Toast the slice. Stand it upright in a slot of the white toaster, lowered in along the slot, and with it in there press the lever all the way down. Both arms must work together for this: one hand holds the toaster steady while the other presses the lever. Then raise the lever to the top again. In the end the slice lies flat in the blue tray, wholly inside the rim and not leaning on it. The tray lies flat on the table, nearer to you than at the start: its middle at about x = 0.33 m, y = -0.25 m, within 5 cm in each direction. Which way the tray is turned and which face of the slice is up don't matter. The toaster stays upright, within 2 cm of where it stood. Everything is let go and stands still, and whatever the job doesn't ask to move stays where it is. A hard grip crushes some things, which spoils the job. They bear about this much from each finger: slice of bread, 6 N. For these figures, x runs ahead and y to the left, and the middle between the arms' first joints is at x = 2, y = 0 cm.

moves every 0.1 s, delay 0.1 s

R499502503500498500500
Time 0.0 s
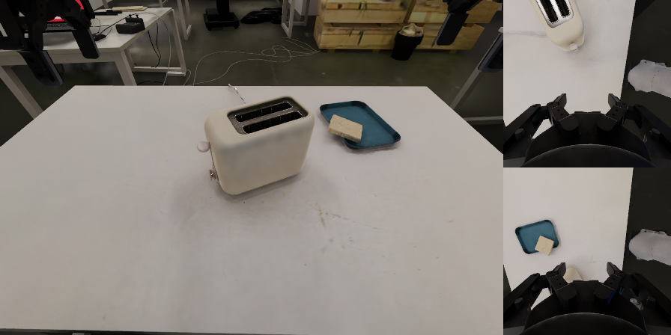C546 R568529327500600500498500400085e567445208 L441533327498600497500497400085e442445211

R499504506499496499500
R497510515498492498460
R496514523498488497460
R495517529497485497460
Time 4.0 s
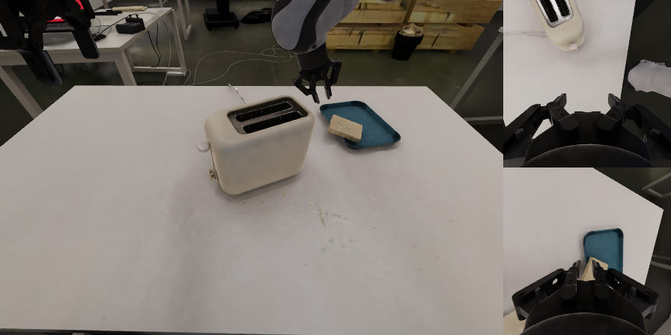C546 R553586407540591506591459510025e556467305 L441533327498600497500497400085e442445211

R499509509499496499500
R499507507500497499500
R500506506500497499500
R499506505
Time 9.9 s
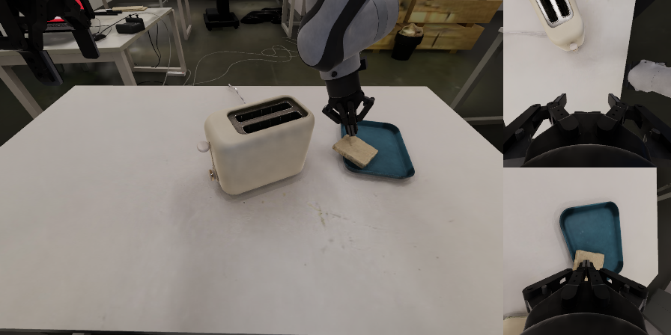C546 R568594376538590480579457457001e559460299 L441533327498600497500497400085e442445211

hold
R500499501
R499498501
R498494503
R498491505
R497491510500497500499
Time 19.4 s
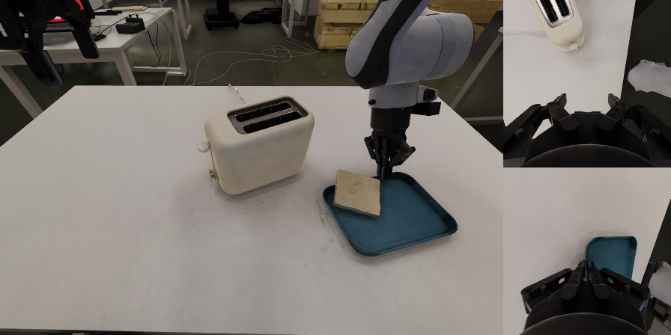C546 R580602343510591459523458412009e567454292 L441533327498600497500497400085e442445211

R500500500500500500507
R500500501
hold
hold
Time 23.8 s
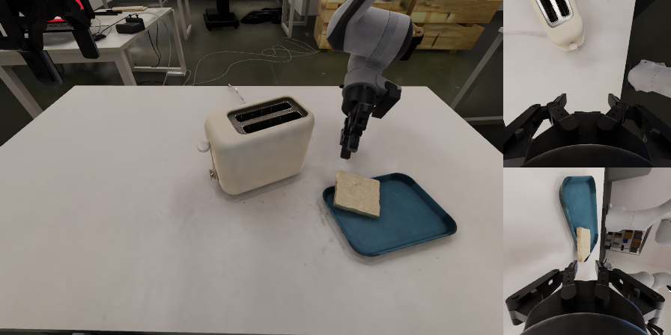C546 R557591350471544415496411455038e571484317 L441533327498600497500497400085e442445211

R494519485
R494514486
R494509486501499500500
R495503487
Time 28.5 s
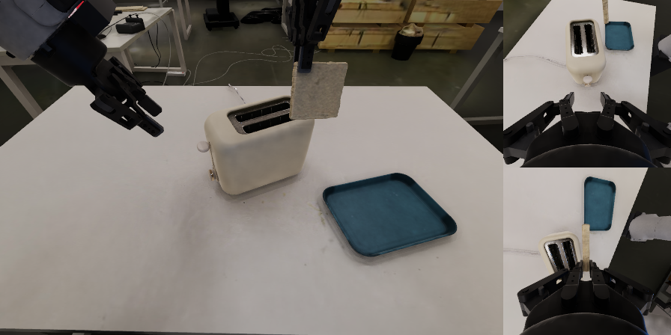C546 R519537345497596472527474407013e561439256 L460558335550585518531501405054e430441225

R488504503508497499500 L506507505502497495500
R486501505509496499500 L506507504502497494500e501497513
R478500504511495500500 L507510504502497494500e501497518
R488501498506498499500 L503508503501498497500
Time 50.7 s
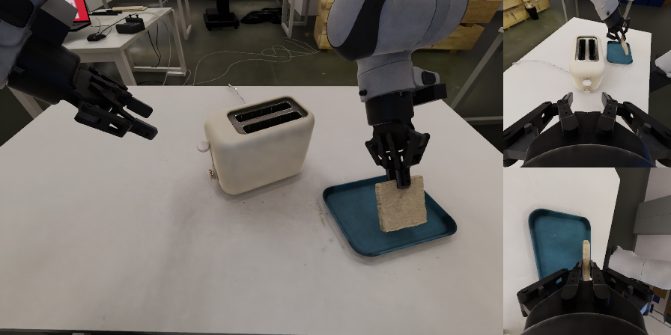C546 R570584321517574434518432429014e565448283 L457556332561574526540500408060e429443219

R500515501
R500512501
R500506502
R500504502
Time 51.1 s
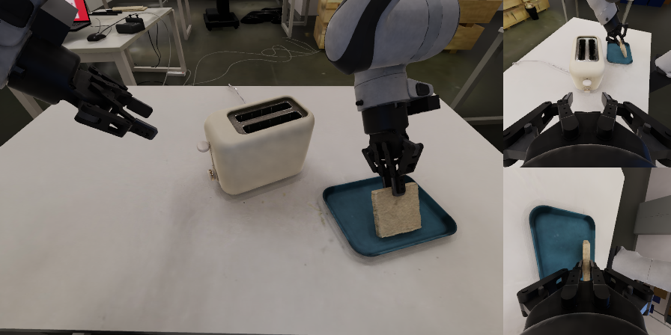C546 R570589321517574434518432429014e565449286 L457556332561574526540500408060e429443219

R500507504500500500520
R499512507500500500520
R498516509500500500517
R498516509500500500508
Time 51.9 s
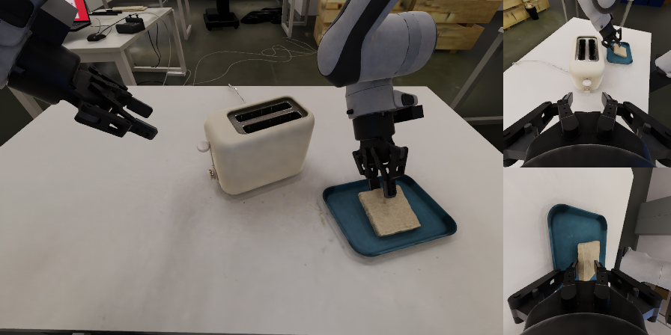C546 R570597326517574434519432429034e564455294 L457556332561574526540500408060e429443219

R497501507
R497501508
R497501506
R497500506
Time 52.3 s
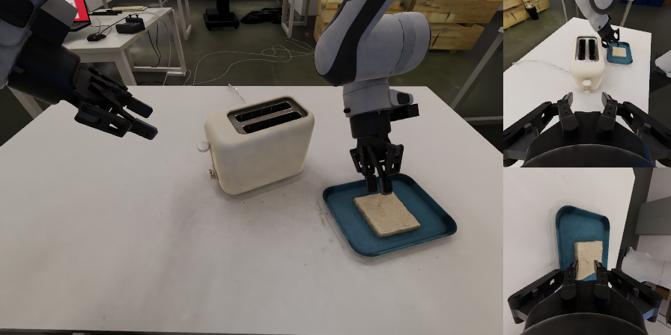C546 R569597328517574435519433429034e564456295 L457556332561574526540500408060e429443219

R497499507
R496499507
R497500505
R498501502
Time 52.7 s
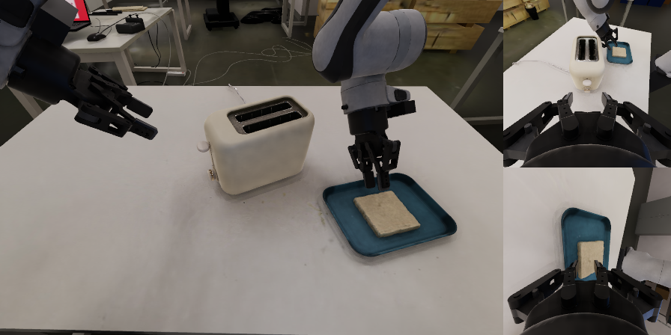C546 R569597331517574435519433429034e564457296 L457556332561574526540500408060e429443219

hold
R498501500
hold
hold
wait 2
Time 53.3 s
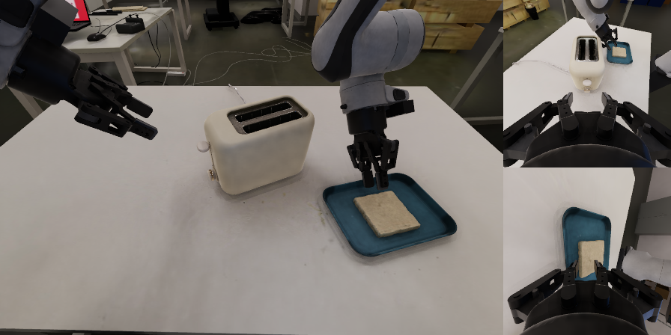C546 R568597331517574435518432429034e564457296 L457556332561574526540500408060e429443219

R500498502
R499496503
R498490506
R497485508
R497478510500500500540
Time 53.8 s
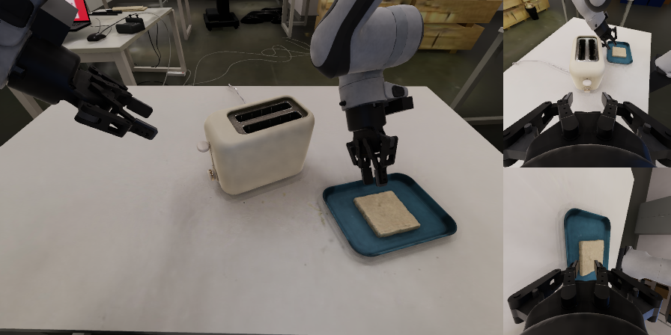C546 R568595333517574434518432429034e564457296 L457556332561574526540500408060e429443219

R498475510500500500540
R498473508500500500540
R498471507500500500539
R498470506500500500530
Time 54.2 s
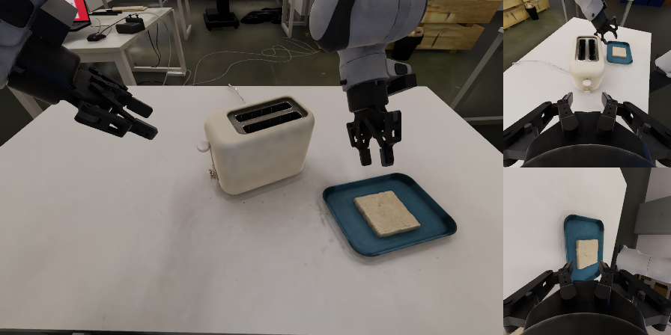C546 R567584337517574435518432428059e564454293 L457556332561574526540500408060e429443219

R498470506500500501521
R499475505500500501512
R499478505
R500486503
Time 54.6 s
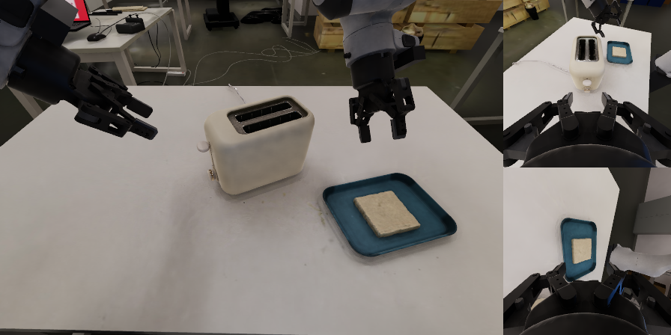C546 R566573340516574435518433428085e564451288 L457556332561574526540500408060e429443219

R499491502
R500497500
hold
hold
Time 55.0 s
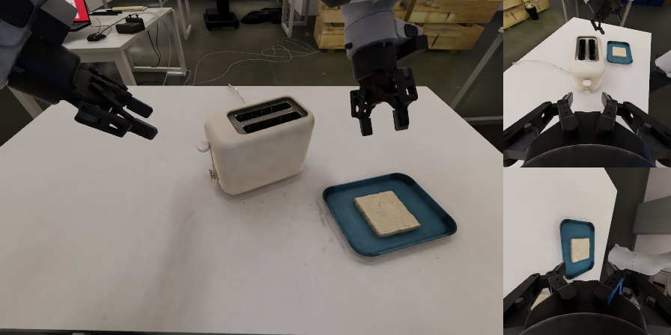C546 R566570341516574435518433428085e564450287 L457556332561574526540500408060e429443219

hold
hold
hold
hold
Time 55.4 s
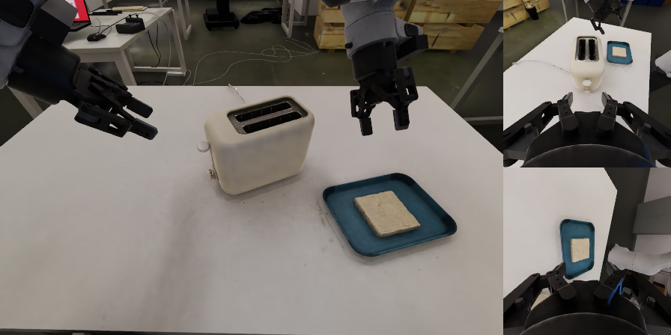C546 R566570341516574435518433428085e564450287 L457556332561574526540500408060e429443219

hold
hold
hold
hold
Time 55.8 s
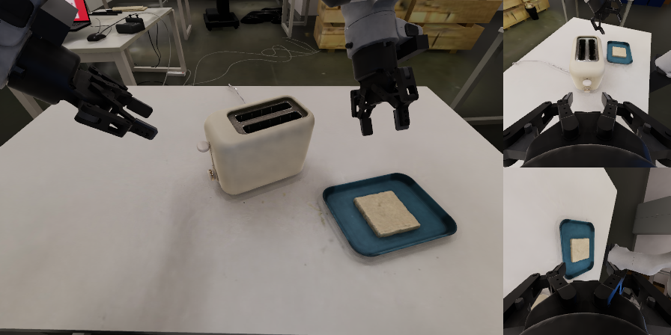C546 R566570341516574435518433428085e564450287 L457556332561574526540500408060e429443219

hold
hold
hold
hold
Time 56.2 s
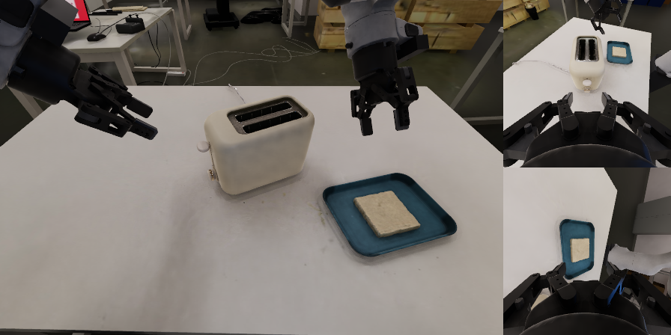C546 R566570341516574435518433428085e564450287 L457556332561574526540500408060e429443219

done
